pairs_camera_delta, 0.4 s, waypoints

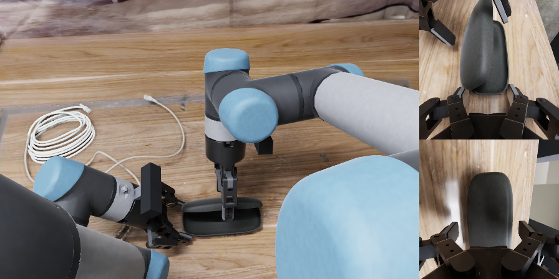R 30 124 799, 1 88 47, 10 46 -88, 85. L -54 168 813, 66 37 65, 9 82 -57, 55. Camera 783, 0 -57 -82

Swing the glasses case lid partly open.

R: position x=-1 y=-5 z=-1 rotation rx=+24.9 ry=-1.1 rz=+1.7 grip=+1 | L: position x=+0 y=+0 z=+0 grip=-39
